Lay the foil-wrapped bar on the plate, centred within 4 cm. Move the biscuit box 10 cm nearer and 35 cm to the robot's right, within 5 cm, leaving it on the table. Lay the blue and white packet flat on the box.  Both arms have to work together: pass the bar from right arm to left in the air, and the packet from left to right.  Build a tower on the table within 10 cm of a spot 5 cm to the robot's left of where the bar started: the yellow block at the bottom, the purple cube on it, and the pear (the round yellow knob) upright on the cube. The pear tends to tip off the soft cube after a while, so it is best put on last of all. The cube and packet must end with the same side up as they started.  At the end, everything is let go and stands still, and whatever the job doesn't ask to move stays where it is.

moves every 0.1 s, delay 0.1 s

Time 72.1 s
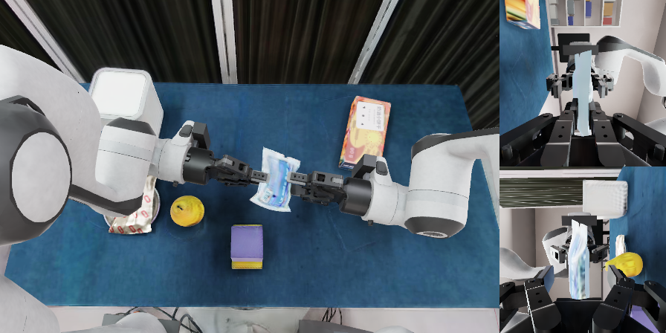C569 R515671309402500520500600500064e581559254 L505669310598500479500400500012e433561273

R499501499500500500460
R499500499500500500460
R499500499500500500460
R499499499500500500460
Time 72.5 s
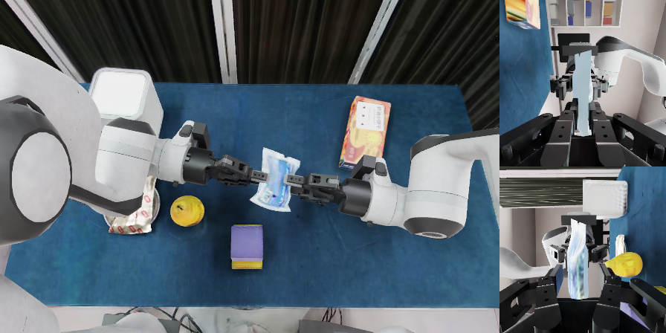C569 R515671309402500520500600500039e582559254 L505669310598500479500400500012e433561273

R499499499500500500465
R499499499500500500474
R499500498500500500483
R499500498500499499486 L501498500500500499490
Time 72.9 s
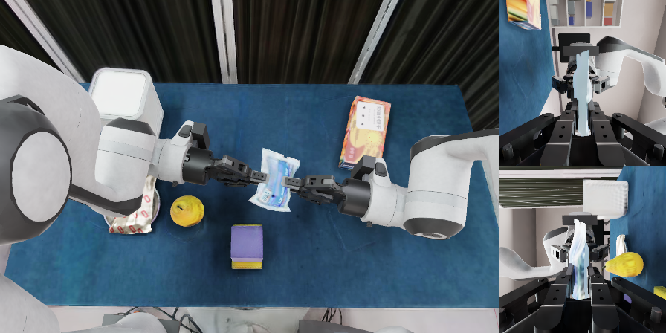C569 R515671308402499520499600500014e581559254 L505670310598501480501400500010e433561273

R499500498500499499486 L501498500500500499490
R499500499500499499486 L501498500500500499490
R499501499
R499501499
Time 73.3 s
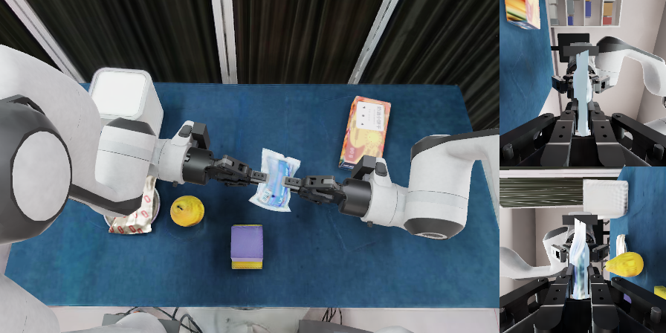C569 R515671308402500520500600500014e581559254 L505669310598500479500400500010e433561273

R499501499
hold
R499501499
R499501499
R499502499
R499502499
R499502499
R499502499
R499502499 L500499500500500500540
R499502499 L500499500500500500540
R499502499 L499499500500500500540
R499501499500500500485 L498501501500499501540
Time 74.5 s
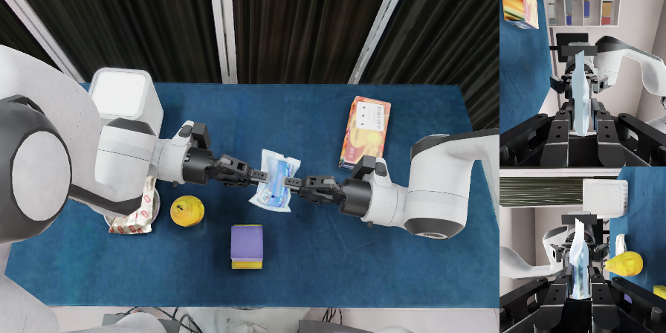C569 R515671308402500520500600500015e581559254 L505669310598499479499400500025e433561273

R500499500500501501485 L490503502500499501540
R502498502500501501485 L483505503500500501540
R507499505500500499490 L471503503500501504538
R511501509500500497490 L466501505500501506529
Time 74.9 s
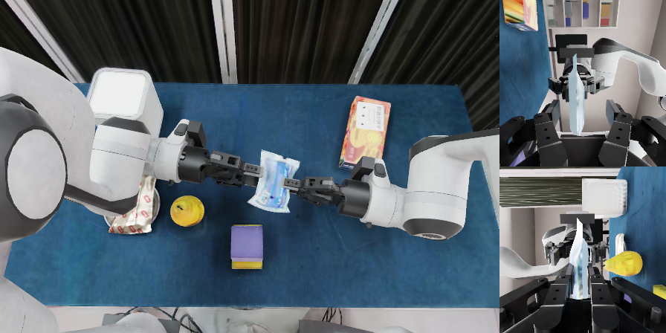C569 R515672308402500520500600500015e581559254 L501668311598499480499400500060e432560272

R520503515499500495490 L470493501500501513521
R524504517498500494490 L477487497500501518512
R527504519498500493490 L482488493500501521500
R526504519498500493490 L481493492500501520500
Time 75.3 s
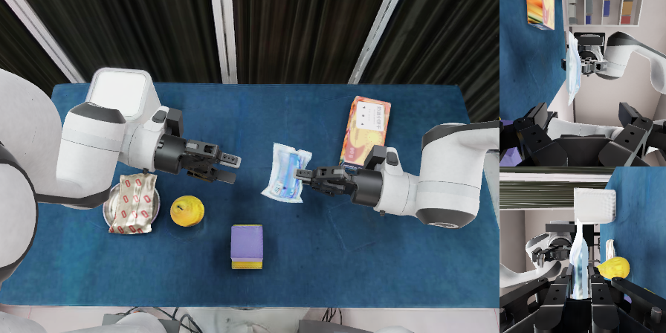C569 R523673314402508520508600499015e582558253 L491663312596517478518402500085e432554260

R525504518498500493490 L478501492500501520500
R525504519498500494490 L478501493500501520500
R525505519498500494490 L477501492500500520500
R525505519498500493490 L476503492500500520500
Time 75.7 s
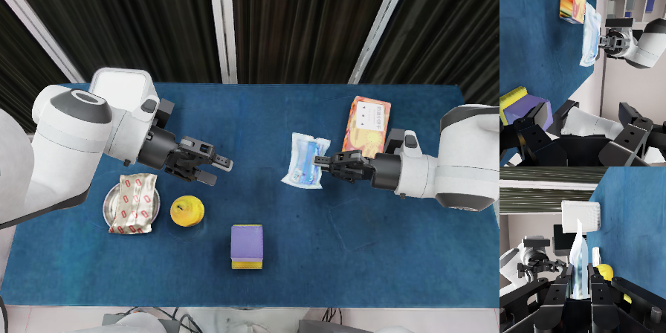C569 R533675323404519520519598496014e582558252 L484661309587543477544410500085e435548241

R525506519498500493490 L475505492500500520500
R524504518498500493490 L475504493500500520500
R524505519498500494490 L476507494501500520500
R525506519498500494490 L478510494501500520500
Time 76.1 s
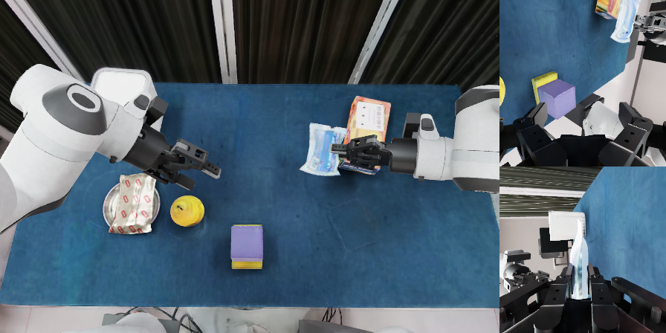C569 R544677331407529520529596494014e584559253 L475662306572565476567426501085e438547227

R526506519498500493490 L480513495501500520500
R525506519498500493490 L480513496501500520500
R524504519498500493490 L481514497501500520500
R524505519498500494490 L483516497501500519500
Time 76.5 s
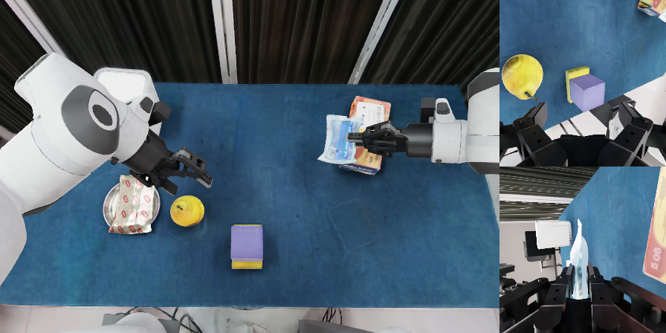C569 R555680339410539519539592492014e586561256 L468666303551583476585448500085e441548219

R525505519498500494490 L485518498502499519500
R525505519498500493490 L485519498502499520500
R523505518498500493490 L487518499502500519500
R519504515498500495490 L489516500501500515500
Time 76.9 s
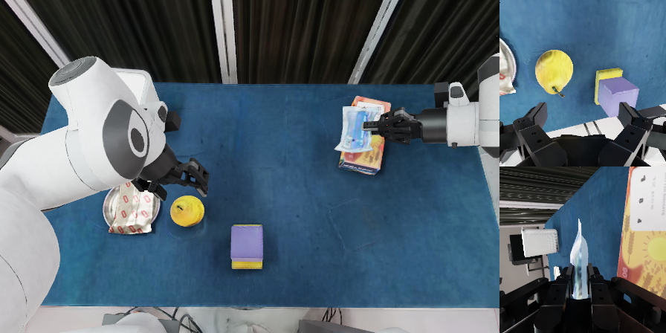C569 R565682347415549519548587490014e588564258 L463673302527594477596473501085e444548216

R515504511499501496490 L490513502501500511500
R509502506 L493508503501500507500
R506501504499500498490 L495506503502500506500
R507501505 L494507502502500506500
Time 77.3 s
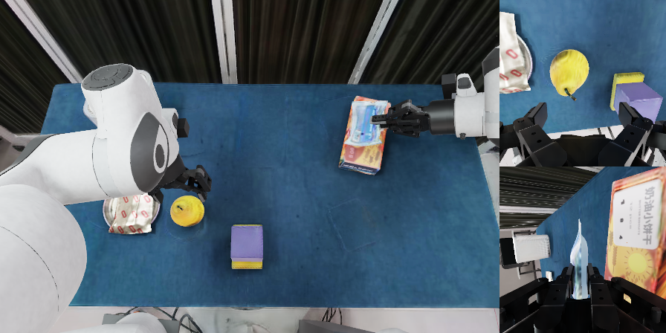C569 R570683351417553519552585489014e589566260 L462677301513596477599486501085e446548217

R510501507499500498490 L494508502502500507500
R508502505 L495507503501500506500
R506501504499500498490 L495506503501500505500
R505501505 L495506503501501504500
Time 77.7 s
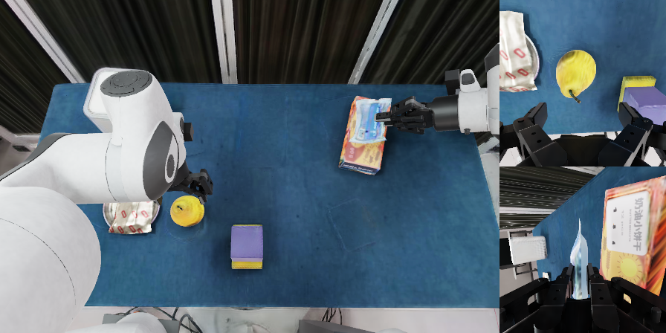C569 R574684353419555518554583488014e590567261 L461680301506597478600495501085e447548218

R506501505499500498490 L495506503502501504500
R505501504 L496505503501500504500
R503501502 L496503503
L497501504
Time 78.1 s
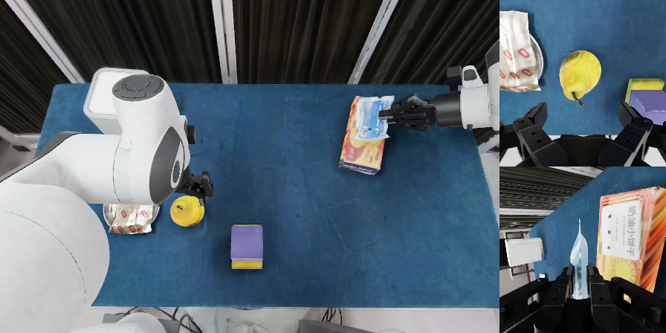C569 R575684355420557518556582488014e590567262 L460681300501598478600499501085e448548219

L497500504
L497501503
L498501502
hold
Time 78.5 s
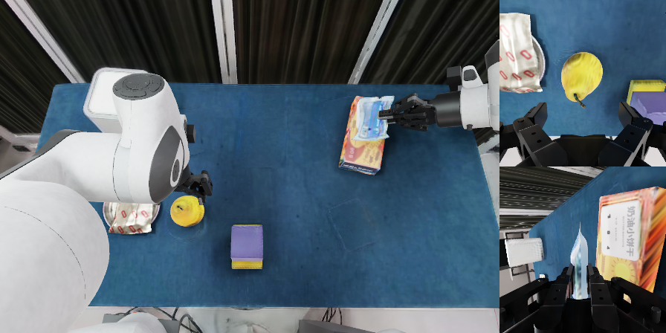C569 R576684355420557518556582488014e590568262 L459682301500598478600500501085e448548220

hold
hold
R500502499 L500506500
R500504499 L500513500
R500508499 L500524500
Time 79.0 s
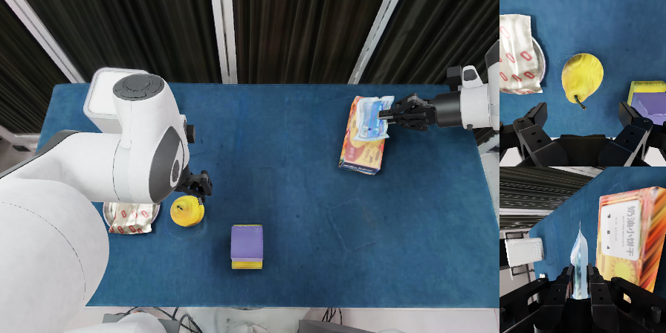C569 R576684355420557518556582488014e590568262 L459683301500598478600500501085e447548222

R500512499 L500530501
R500512500 L500529502
R500509500500499500490 L500523502
R500506501 L500517501
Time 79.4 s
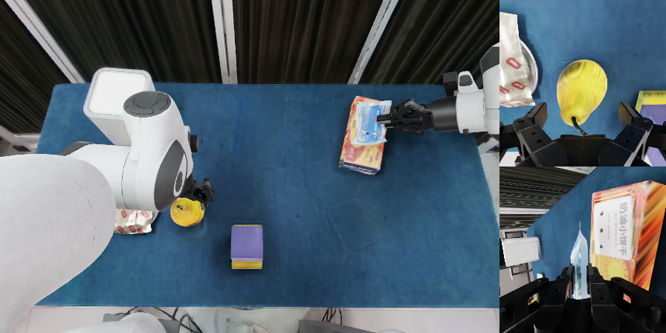C569 R575688354420557517556582487013e591569264 L459694301501598478600500501085e445548234

R500504501 L500509500
R500504500 L500509500
R500504500 L499509501
R500504500 L500511500
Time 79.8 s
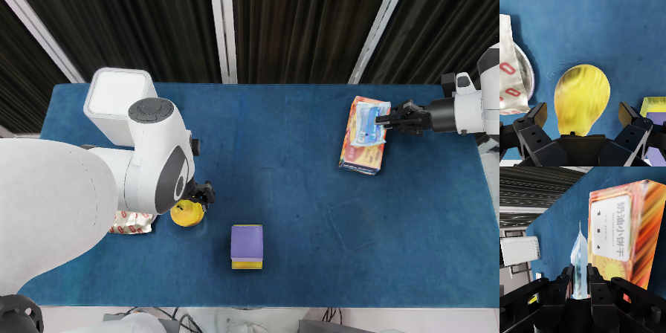C569 R575690354420557516556582488013e592570265 L459699302500598478600500501085e444548240

R500504501 L500509500
R500504501 L500506501
R500504501 L500506501
R500504500 L500507500
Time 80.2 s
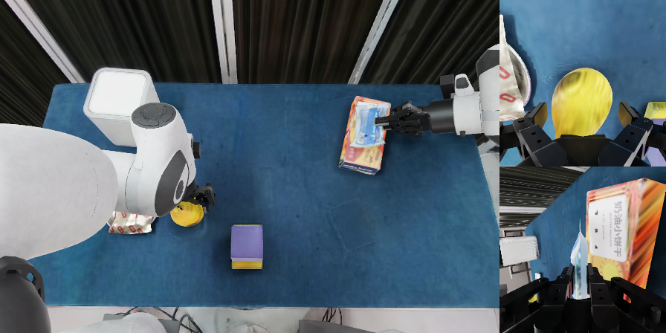C569 R575691354420557516556582488013e592571265 L459702302500598478600500501085e442549245

R500502501 L500506500
L500503501
hold
hold
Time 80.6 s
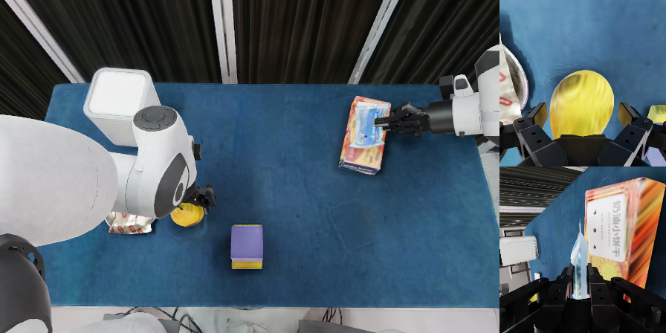C569 R575692354420557516556582488013e592571265 L459704302500598479600500501085e441550248

hold
hold
hold
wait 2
R501501500500499499540 L500499500500500500460
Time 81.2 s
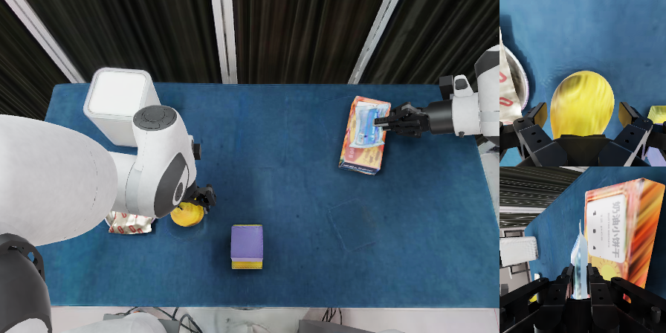C569 R575692354420557517556582488013e592571266 L459704302500598479600500501085e441550248

R501502500500499500540 L500499500500500500460
R502503499500500500540 L500498500500500500460
R503503499500500500540 L500498499500500500460
R507503498500500500540 L500498499500500500460
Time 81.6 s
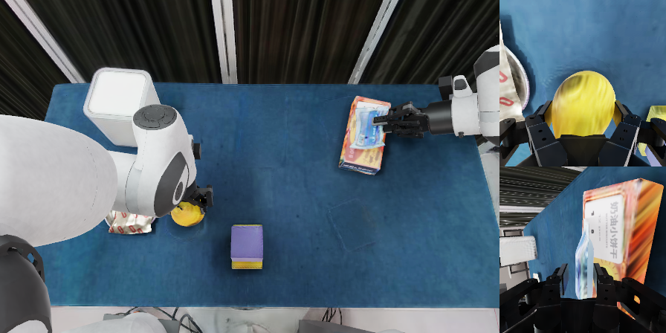C569 R576693354420557516556582488035e593572266 L459704302500598478600500501068e441550247

R510503498500500500540 L500498499501500500460
R516500496500500500537 L500491500501500500460
R520496495500499500529 L501485499
R522481494500499500521 L503470497
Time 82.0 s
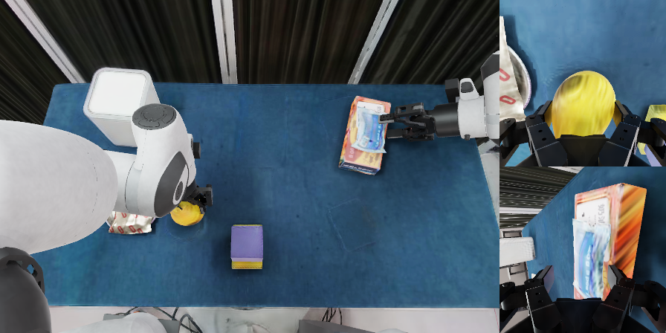C569 R581694353420558517556582488069e594572265 L459702302500598479600500501068e443549243

R521470494500499500512 L506460495
R512474495 L510458493
R502488497 L512464492499499499490
R497499499 L512470493
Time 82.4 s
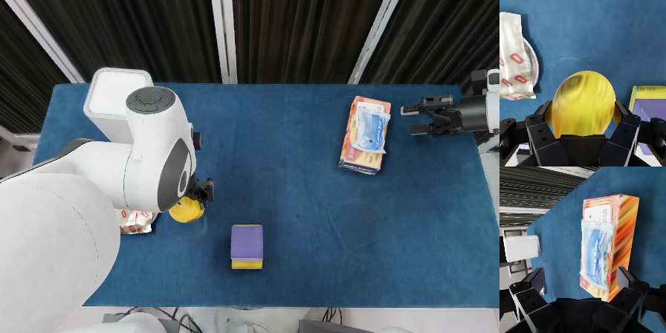C569 R588684352420558517557582489085e594569261 L462687300499598479600501501068e447548224

R500491499 L516473491500499499490
R503481499 L522476487
R502477497 L527484483500499500490
R502481496 L527489483
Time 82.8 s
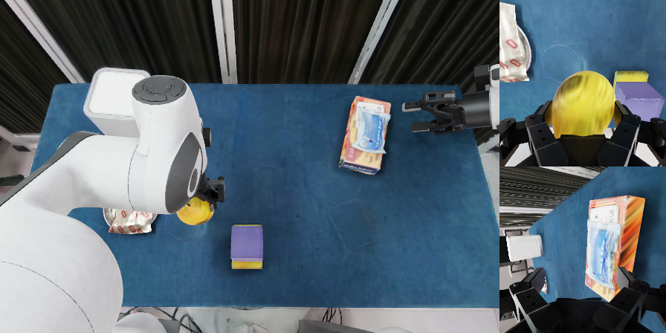C569 R588679352420558517556582489085e593567260 L469676296500598479600501502068e448550211

R504483495 L528492484500498499490
R506482495 L528493483
R507481494 L528494483
R506482494 L528495483
